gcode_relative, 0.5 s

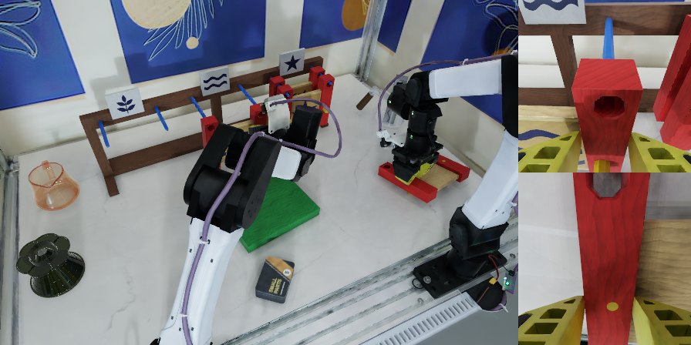R 220 -349 49, -19 -3 -98, 16 -99 0, 33. L 462 -49 131, 97 6 -25, 6 -100 -2, 32. Camera -200 257 693, 65 -29 -70, -41 -91 0

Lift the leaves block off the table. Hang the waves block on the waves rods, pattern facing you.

T1 G91 G1 X0.0 Y0.0 Z0.0 A0.0 B0.0 C0.0 S0.0
T2 G91 G1 X-9.7 Y2.8 Z-0.6 A-0.2 B0.2 C-0.3 S0.0
